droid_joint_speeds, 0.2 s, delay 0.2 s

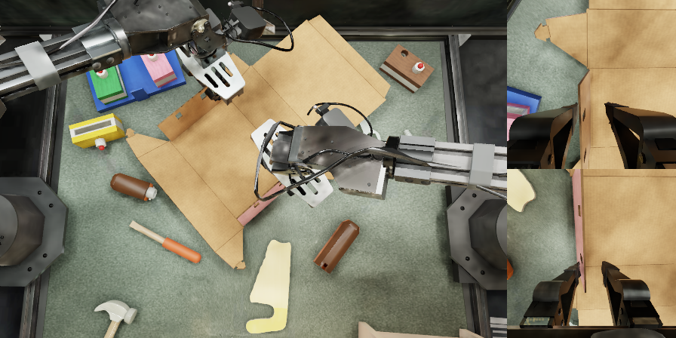R joints -13 18 7 -4 62 129, 104 -45 77, 4 4 -100, 75 66 5, 27. L joints 35 25 -6 -1 70 -4, 265 87 85, -2 -4 -100, -75 -66 5, 27. Camera -1 2 712, 18 1 -98, 1 -100 0

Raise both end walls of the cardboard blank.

[0.00, 0.00, 0.00, 0.00, 0.00, 0.00, 0.55, -0.02, 0.02, 0.01, -0.01, -0.02, 0.00, 0.55]
